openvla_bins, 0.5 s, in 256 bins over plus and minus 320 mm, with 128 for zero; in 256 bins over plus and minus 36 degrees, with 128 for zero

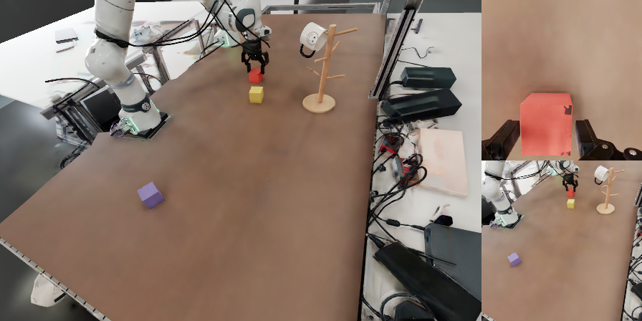R 87 -501 1203, 12 65 75, 90 25 -36, 64. Camera 642, -12 -65 -75

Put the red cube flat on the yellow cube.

129 135 137 128 128 128 255
